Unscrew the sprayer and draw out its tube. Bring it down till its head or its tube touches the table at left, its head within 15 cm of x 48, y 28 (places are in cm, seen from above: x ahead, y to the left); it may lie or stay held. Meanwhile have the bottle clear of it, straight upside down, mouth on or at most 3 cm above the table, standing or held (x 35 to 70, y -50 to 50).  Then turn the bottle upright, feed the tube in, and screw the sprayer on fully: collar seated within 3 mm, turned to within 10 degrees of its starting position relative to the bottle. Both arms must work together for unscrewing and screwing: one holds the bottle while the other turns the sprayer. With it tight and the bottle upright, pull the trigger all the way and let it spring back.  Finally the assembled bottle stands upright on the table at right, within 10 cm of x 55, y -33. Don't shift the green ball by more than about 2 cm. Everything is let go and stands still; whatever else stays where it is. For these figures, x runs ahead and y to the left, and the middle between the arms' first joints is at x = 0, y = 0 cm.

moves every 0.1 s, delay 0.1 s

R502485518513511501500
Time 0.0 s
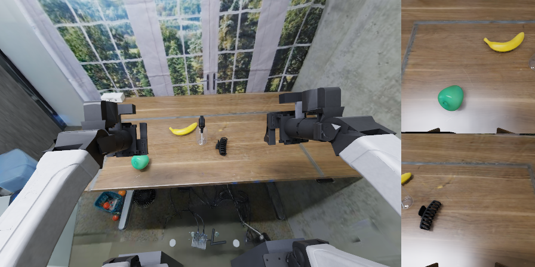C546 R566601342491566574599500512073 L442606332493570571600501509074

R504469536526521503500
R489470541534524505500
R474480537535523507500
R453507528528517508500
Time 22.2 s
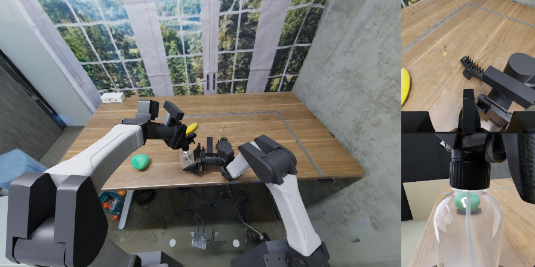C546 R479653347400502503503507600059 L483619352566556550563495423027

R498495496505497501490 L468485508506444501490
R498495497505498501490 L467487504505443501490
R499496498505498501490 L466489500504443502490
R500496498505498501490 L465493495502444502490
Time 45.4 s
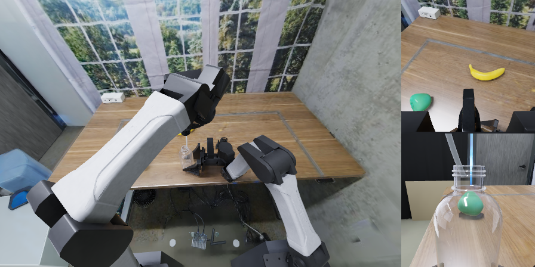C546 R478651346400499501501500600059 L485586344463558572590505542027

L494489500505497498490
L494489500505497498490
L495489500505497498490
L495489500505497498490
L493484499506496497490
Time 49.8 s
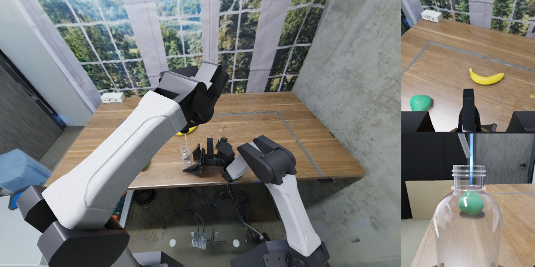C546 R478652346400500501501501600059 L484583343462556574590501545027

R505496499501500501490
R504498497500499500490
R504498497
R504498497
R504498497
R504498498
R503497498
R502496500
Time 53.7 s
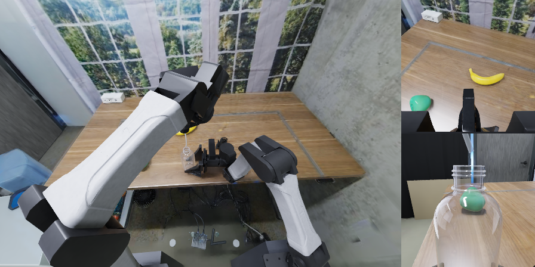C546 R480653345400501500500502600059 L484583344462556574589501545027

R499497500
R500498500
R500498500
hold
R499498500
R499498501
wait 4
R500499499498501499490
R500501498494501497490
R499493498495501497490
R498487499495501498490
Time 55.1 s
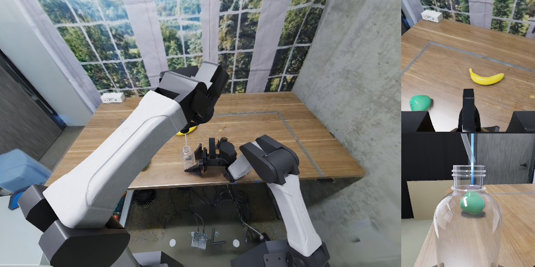C546 R480650345400500500500501600059 L484583344462556574589501545027

R498487499496501498490
R499489499497501498490
R500499499495501498490
R500507498494501497490
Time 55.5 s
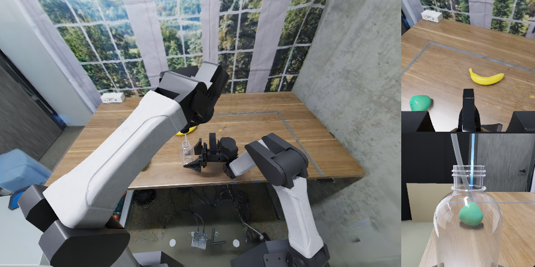C546 R480642346400498500500497600059 L484583344462556574589501545027

R501511498494501497490
R501509499496501498490
R501509499496501498490
R501509498496501498490
R500509498496501498490
R500509498496501498490
R500508499496501498490
R500508499496501498490
R500508499496501498490
R500508499496501498490
R500508499496501498490
R501508499496501498490
R501508499496500498490
R501507499497500498490
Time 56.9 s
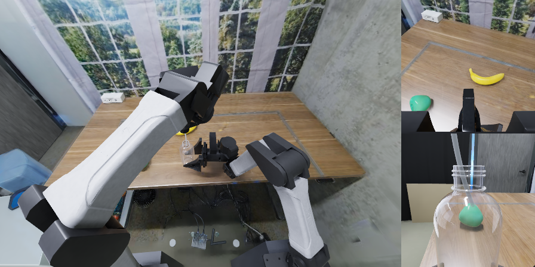C546 R480642346400498500500498600059 L484583344462556574589501545027

R500506499497500499490
R500505499
R500505500
R500505500
R500505500
R500505500
R500505500
R500505500
R500505500
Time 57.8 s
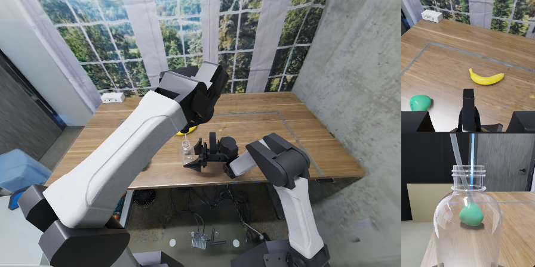C546 R480642346400499500500499600059 L484583344462556574589501545027

R500505500
R500505500
R500505500 L498502500500501501490
R500505500 L496504499499503501490
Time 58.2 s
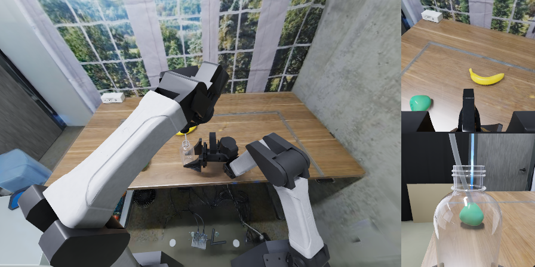C546 R480642346400499500500499600059 L484583344462556574589501545027

R500504500 L501504510504505498490
R500504500 L507503518509508495490
R499501500501500500490 L508507517509508493490
R499498501503500501490 L508507513509508493490
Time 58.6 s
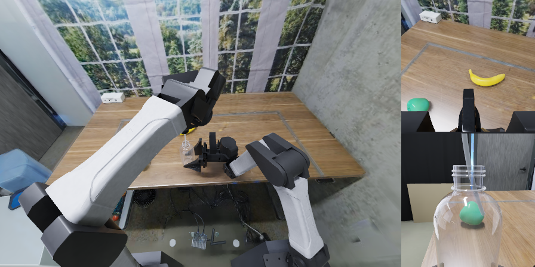C546 R480643346400499500500500600059 L483588347463554575590502543027

R499498502505500502490 L508511509508508493490
R499499503507500504490 L508515507508508494490
R497506505508500504490 L507521506507508495490
R496510506508500504490 L507524506506508495490
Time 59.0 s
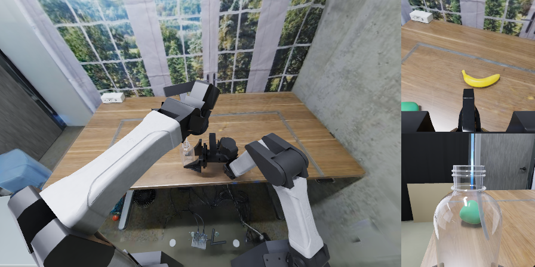C546 R480644346400499500500500600059 L483594349467552579592499540027

R496512506506500503490 L502532500502507497490
R496509507506500503490 L498537493499506499490
R497502507507500503490 L496532489498505500490
R497497507507500503490 L496525488497504500490
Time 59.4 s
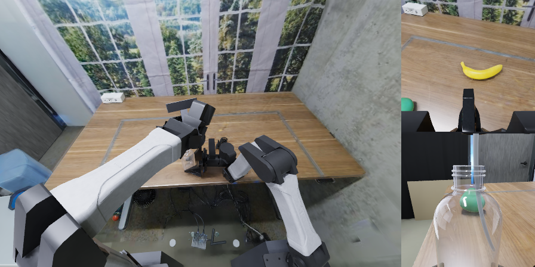C546 R480653345400500500500503600059 L483608349469553579593500536027

R497492507508501504490 L499509492500504498490
R496491507508501504490 L501498495502503497490
R498495504505500502490 L502495496502502497490
R500500501503500501490 L504495497503502498490
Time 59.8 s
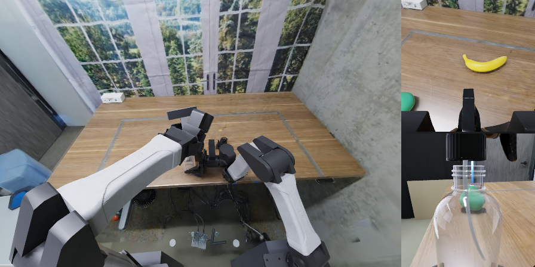C546 R480654345400500500500502600059 L481615348469555577594503535027

L504495496502502498490
L503495496502502498490
L502496496
L502496496
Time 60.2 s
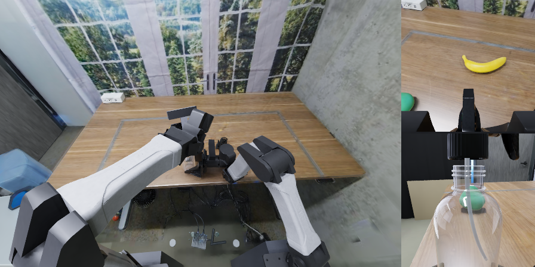C546 R480654345400500500500502600059 L481615348469555578594503535027

L502496496
L501496496
L502496496
L501496496
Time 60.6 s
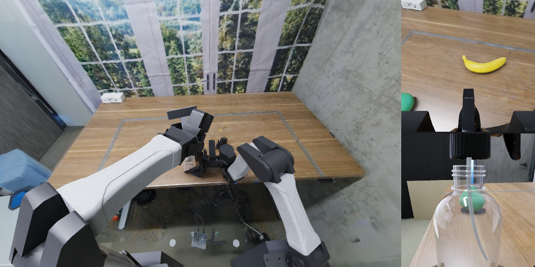C546 R480654345400500500500501600059 L482614348469555578594503535027

L501496496
L501497495
L501497495
L501496495
L501497495
L502497495502500498490
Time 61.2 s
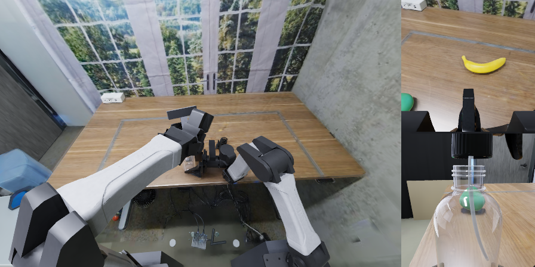C546 R480654345400499500500500600059 L482614348469555578594502535027

L503498495
L503498496
L504498496
L503498496
L503498496
L502498496
L502498496
L503498496
L503499495501501499490
L503499495
L503498496
L503498496
L503499495
L503498496
L503499496
L503499496
L503498496
L503499496
L503499496
L503498496
L503499496
L503499496
L503499496
L503499496
L503499496
L502499496
L500498496
L499498498
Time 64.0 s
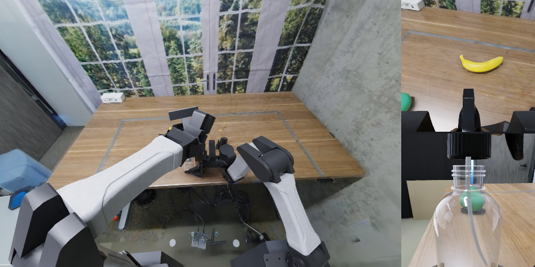C546 R480654345400499500500500600059 L483614347471555579594502534027

L499498499
hold
hold
L499502499
L499505499
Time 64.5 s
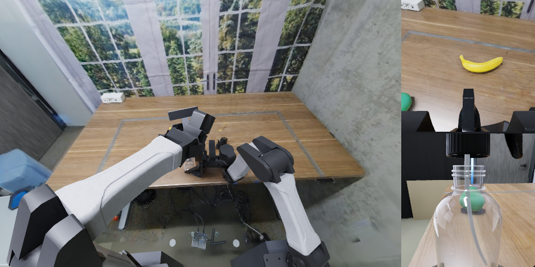C546 R480654345400499500500500600059 L483614347471554579594501534027

L499509499
L500512500
L500514501501506500490
L501517501500512500490
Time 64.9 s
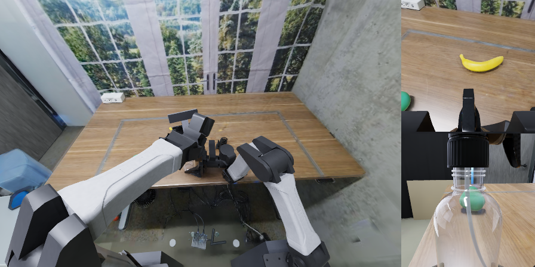C546 R480654345400499500500500600059 L483617347471554579594501534027

L502515501500515500490
L504511502499516500490
L510510504498518501490
L516507506498519501490
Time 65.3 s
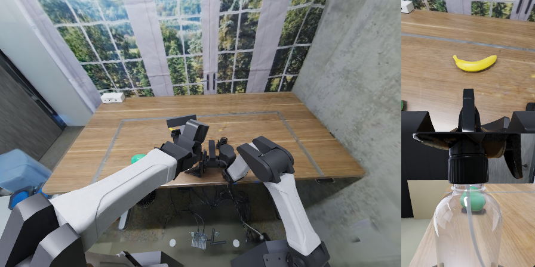C546 R480654345400499500500500600059 L483619347479551584597499525027

L517507505498521501490
L518507504498523499490
L517508501498525499490
R499499498 L516509499497526498490
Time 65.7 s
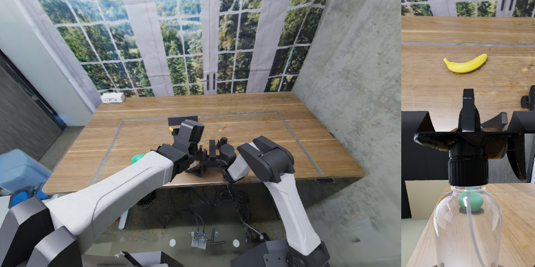C546 R480654346400499501501500600059 L484619348488550585599502513027

R499499498 L516510497497526499490
R499499498 L516510496497527499490
L513510496497524499490
L509510496497521499490
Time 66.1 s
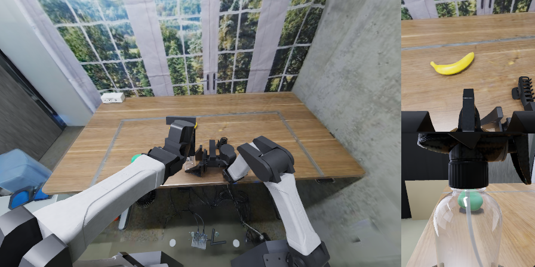C546 R480655346400499501501500600059 L484620348504551586600501494027

L505511496496516499490
R499499498 L500511497496511499490
L501511497496508500490
L501511496496506500490
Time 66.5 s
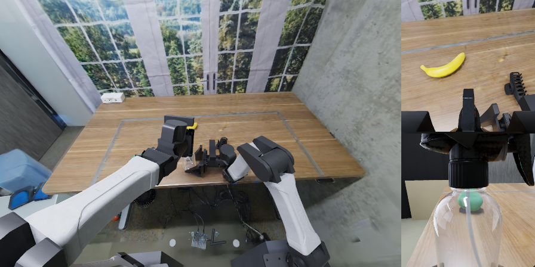C546 R480655346400499501501500600059 L484620348514550585599500484027

L501511496496504500490
L501511496496504500490
L501511496496504500490
L501511496496504500490
L501511496496504500490
L501511496496504500490
L501511497496504500490
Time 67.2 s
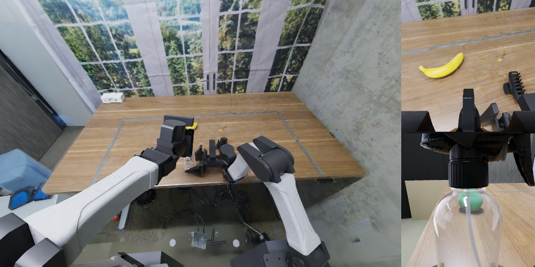C546 R480655346400499501501500600059 L484620348516550585598500482027

L501511497496503501490
L501511497496502501490
L501511497496501501490
L501511497496501501490
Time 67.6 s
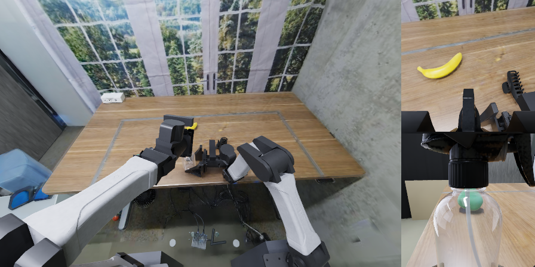C546 R480655346400500501501500600059 L484620348517550585598500480027

R500499499 L517510489497522501490
R500500500 L533510481497542501490
R500499500 L532510477496551501490
L528510474496553500490
L523512470494553499490
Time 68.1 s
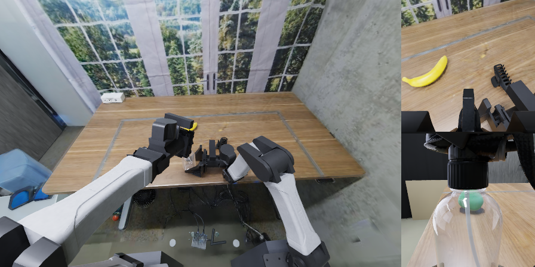C546 R480655346400500500500500600059 L485620348537550578590503456027

R501499502 L519513467492552498490
R502499505 L516515465490551498490
R504499507 L514516463488550498490
R504499508500503500490 L511514469488545498490
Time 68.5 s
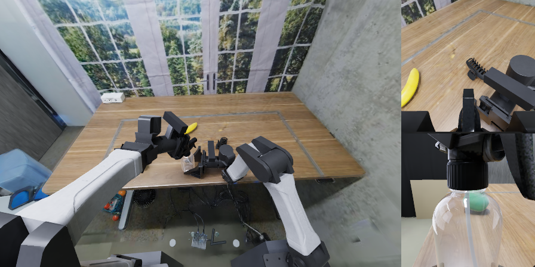C546 R479655344400500497497499600059 L485620345564550558564506424027

R505499508499504500490 L507512474488539497490
R505499509499504500490 L505508489490528497490
R505499509499504500490 L502504503492518497490
R505499508499503500490 L503502507493510497490
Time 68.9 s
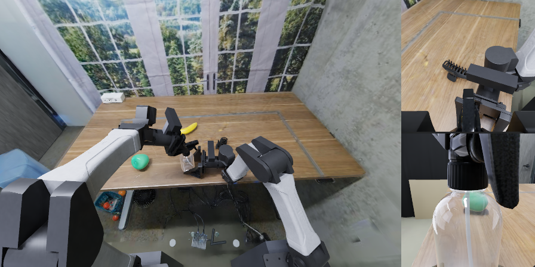C546 R479655345400500499499500600059 L485620346579551534537504407027

R505499504 L503501508496505498490
R505499502 L503501506497501498490
R505499502 L503500507498499498490
R505499502 L504502502
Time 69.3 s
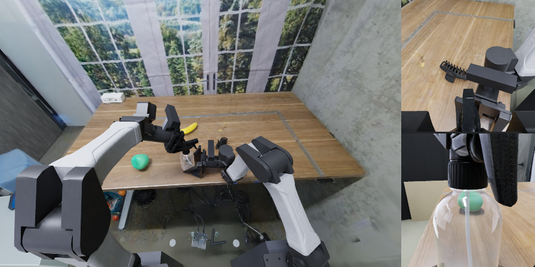C546 R479655346400499502502502600059 L484620347580551530534501406027

R505499502 L504503497497499499490
R505499502 L504503497497499499490
R505499501 L503503497497499499490
R503499500 L503503497497499499490
R503499500 L503503497497500499490
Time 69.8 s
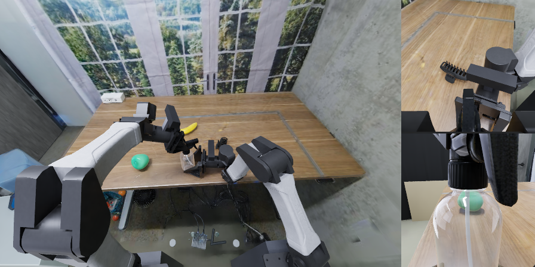C546 R479655346400500502502502600059 L485620347581551531535501406027

R503499500 L503503498497500500490
R502499500 L503503497497500500490
R502499500 L502503498497500500490
R502499500 L502503498497500500490
R502499500 L503503498497500500490
R502499500 L503503498497500500490
R502499500 L503503498497500500490
R502499500 L502503498497500500490
R502499500 L502503498
L502503498
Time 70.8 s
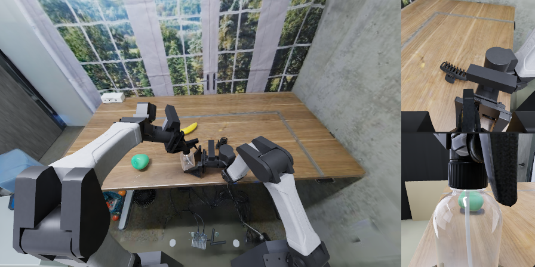C546 R479654346400500501501502600059 L485620347581551531535501406027

L502503498
L502503498
L502503498
L502503498
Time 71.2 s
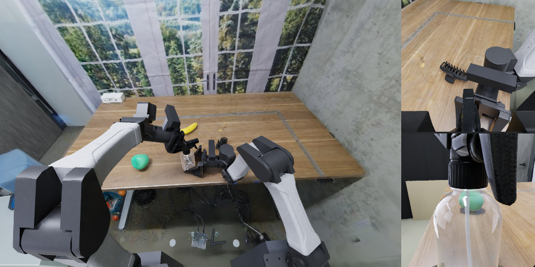C546 R480654346400500501501501600059 L485620347581551531535501406027

L501503498
R500499500501500500516 L500501499500500500490
R499499500501500500516 L499498501501500500490
R499499499501499500516 L497496501502501500490
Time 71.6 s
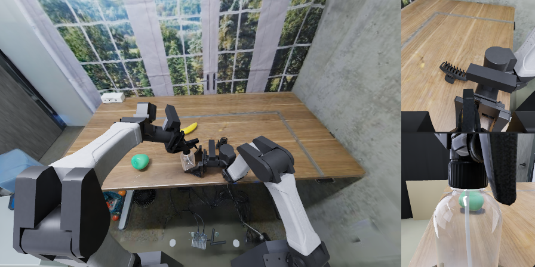C546 R480654345400500500500500600066 L485620347581551530535501406027

R499499500 L495494502503500500490
R503497497497501500500 L496494502503500500490
R508495495496500499500 L496494502503500500490
R520499488490498497500 L497497501501500500490
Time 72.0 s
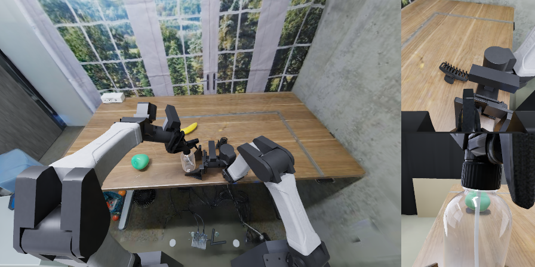C546 R480654344400500495495497600075 L485620347581550530535501406027

R530505483484496494500 L498500501500499500490
R537500484480493493500 L498500503
R540494484478491493500 L497500504
R535475500483492496500 L496500506503499502490
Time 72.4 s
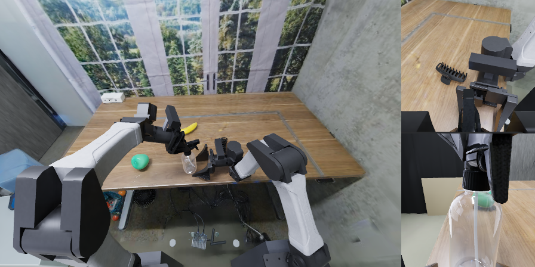C546 R488652341400502490490503599075 L486619346582550528534498406027

R529460516489494498500 L495500506503499502490
R519452527495499500500 L495500506503499502490
R512447533499502501500 L495500506503499502490
R503450523501503501500 L495500506503499502490
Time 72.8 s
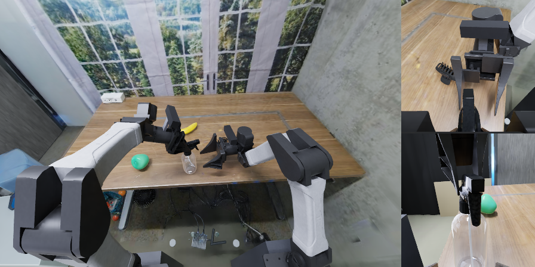C546 R500637347402501481481507598075 L486619346582550528534498406027

R497455514501503501500 L496500506503499502490
R494470507499504500500 L496500506502499502490
R494481506498504500500 L496500505502499502490
R494496507495504499500 L496500505502499502490
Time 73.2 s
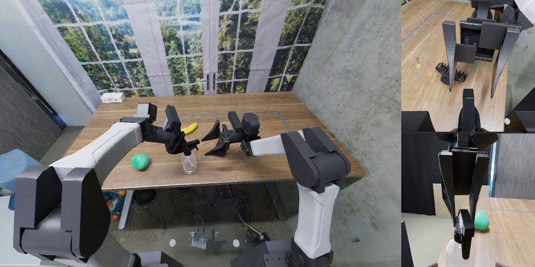C546 R501623350402500480480498598075 L486619346582550528534498406027

R495505508494505499500 L496500505502499502490
R495506508494505499500 L496500506502499502490
R495506508494505499500 L496500505502499502490
R495507508495505499500 L496500505502499502490
R494509508495504499500 L496500505502499502490
R494509508495504499500 L496500505502499502490
R495509508494504499500 L496500505502499502490
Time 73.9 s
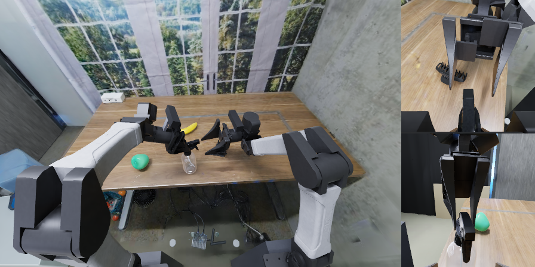C546 R501622350402500480480498598075 L486620346582550528534498406027

R495509509494505499500 L496500505502499502490
R494509509495505499500 L497500505
R494509509495505499500 L497500505
R494509509495505499500 L498500504
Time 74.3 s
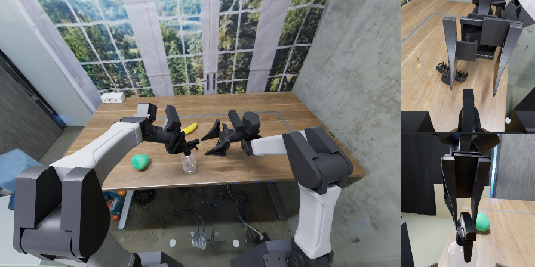C546 R501622350402500479479498598075 L486620346582550529534499406027

R494509509494505499500 L499500503
R495509509494505499500 L499500503
R495509509495505499500 L499500503
R494509509495505499500 L499500503
R494509509495505499500 L499500503
R494509509494505499500 L499500503
R495509509494505499500 L499500502
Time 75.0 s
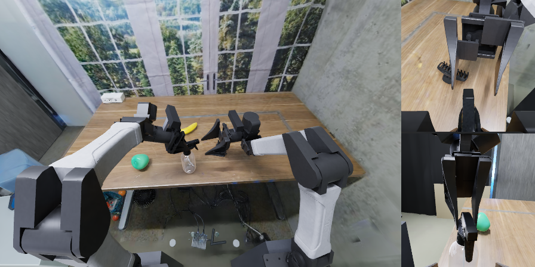C546 R501622350402500479479498598075 L485620347581551529534499406027

R495509509495505499500
R494509509495505499500
R494509509495505499500
R494509509494505499500
R492513513492507498500
R490517516490509498500
R490517516490509498500
R491517514490509498500
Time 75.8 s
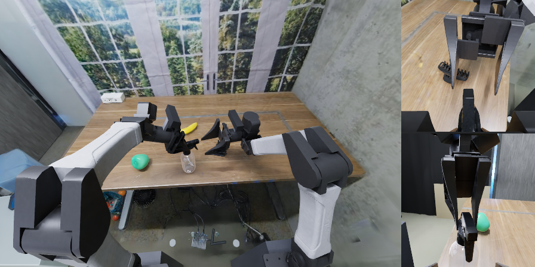C546 R501623350402500480480498598075 L485620347581551530534500406027

R491515513491508498500
R491512512492508498500
R494509508494506499500
R496505505496503499500
R496505505496503499500
R495505506496504499500
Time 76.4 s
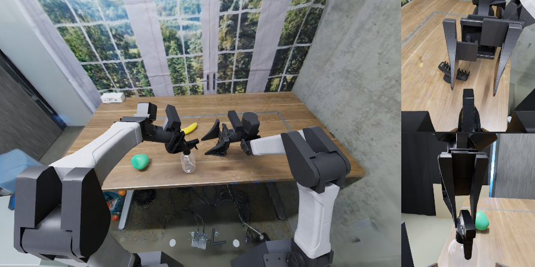C546 R501624350402500480480499598075 L485620347581551530534500406027

R495505506496505499500
R495505507495505499500
R495505507495505499500
R495505507495505499500
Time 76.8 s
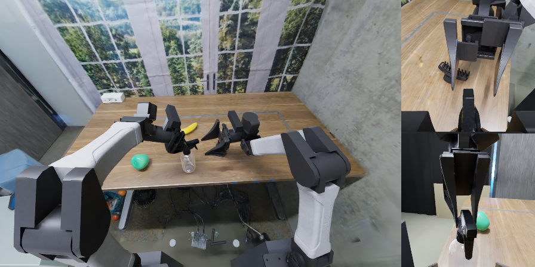C546 R501624350402500480480498598075 L485620347581551530534500406027

R495505507495505499500
R495505507495505499500
R495505507495505499500
R495505507495505499500
R496504506496504499500
R496504505497503499500
R497504504497503500500
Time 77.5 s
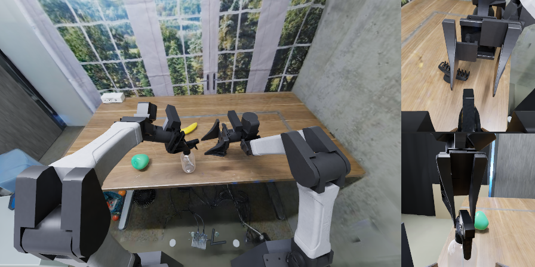C546 R501624351402500481481500598075 L485620347581551530534500406027

R497504504497502500500
R497504504
R497505504
R497505504
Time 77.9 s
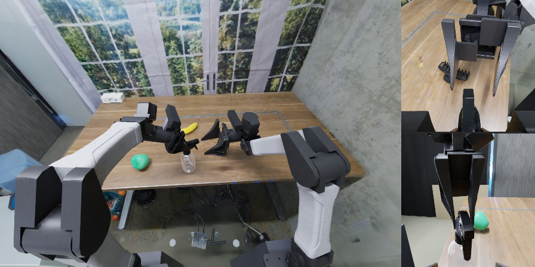C546 R501623351402500482482502598075 L485620347581551530534500406027

R497505504
R497504504
R497503503
R497503503
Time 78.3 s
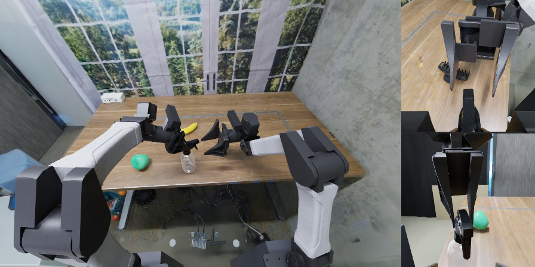C546 R501624351402500482482503598075 L485620347581551530534500406027

R497503503
R497503503
R498503503
R498503503
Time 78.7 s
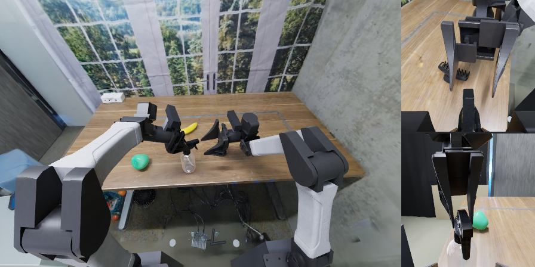C546 R500624351402500482482503598075 L485620347581551530534500406027

R499501502
R499500502
R499499502
hold
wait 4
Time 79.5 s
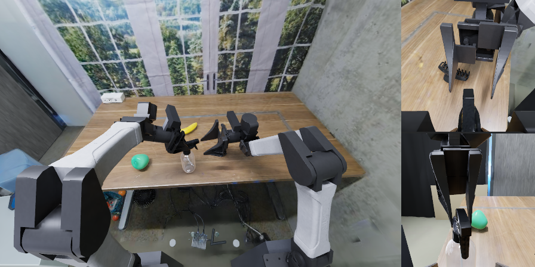C546 R500625352401500483483503598075 L485620347581551530534500406027

hold
hold
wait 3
R499501499501500500460
R498501499502501500460
